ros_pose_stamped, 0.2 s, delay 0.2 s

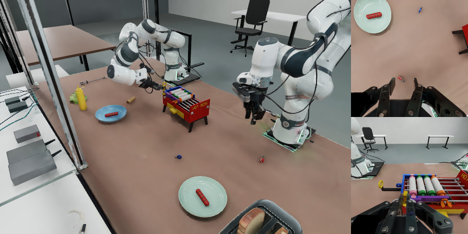R 400 -127 199, -86 5 -51, 6 100 0, 9. L 331 469 241, 0 0 -100, -41 -91 0, 45. Camera 1126 908 806, -53 -65 -55, -78 63 0
right_pose: {position: {x: 0.3996, y: -0.1272, z: 0.1987}, orientation: {x: -0.028, y: -0.868, z: -0.015, w: 0.495}}
right_gripper: {position: 0.0092}
left_pose: {position: {x: 0.3310, y: 0.4694, z: 0.2412}, orientation: {x: 0.977, y: -0.212, z: 0.002, w: 0.001}}
left_gripper: {position: 0.0452}

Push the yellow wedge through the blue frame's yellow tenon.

right_pose: {position: {x: 0.3997, y: -0.1265, z: 0.1933}, orientation: {x: -0.027, y: -0.868, z: -0.015, w: 0.495}}
right_gripper: {position: 0.0001}
left_pose: {position: {x: 0.3309, y: 0.4695, z: 0.2410}, orientation: {x: 0.977, y: -0.212, z: 0.002, w: 0.000}}
left_gripper: {position: 0.0450}
